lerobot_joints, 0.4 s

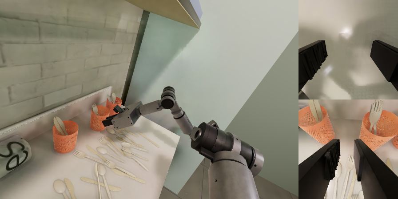R joints 122 -36 -62 -119 64 86 14, 633 -374 140, 65 32 -69, 42 -91 -3, 22. L joints 7 106 -132 -113 86 147 -23, 409 448 41, -27 3 -96, 96 -5 -27, 72. Base. Head -50 36. Camera 238 -31 575, 49 -75 -46, -70 -64 30
{"right_j1.pos": 121.7, "right_j2.pos": -36.2, "right_j3.pos": -61.5, "right_j4.pos": -118.6, "right_j5.pos": 63.7, "right_j6.pos": 85.7, "right_j7.pos": 13.7, "right_grip.pos": 31, "left_j1.pos": 7.0, "left_j2.pos": 106.2, "left_j3.pos": -132.1, "left_j4.pos": -113.0, "left_j5.pos": 85.7, "left_j6.pos": 147.1, "left_j7.pos": -22.6, "left_grip.pos": 100, "forward.pos": 0.0, "left.pos": 0.0, "turn_left.pos": 0.0, "pan.pos": -50.0, "tilt.pos": 36.0}

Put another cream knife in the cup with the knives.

{"right_j1.pos": 100.6, "right_j2.pos": -40.2, "right_j3.pos": -43.5, "right_j4.pos": -118.1, "right_j5.pos": 66.2, "right_j6.pos": 87.3, "right_j7.pos": 6.2, "right_grip.pos": 29, "left_j1.pos": 7.0, "left_j2.pos": 106.2, "left_j3.pos": -132.1, "left_j4.pos": -113.0, "left_j5.pos": 85.7, "left_j6.pos": 147.1, "left_j7.pos": -22.6, "left_grip.pos": 99, "forward.pos": 0.0, "left.pos": 0.0, "turn_left.pos": 0.0, "pan.pos": -50.0, "tilt.pos": 36.0}
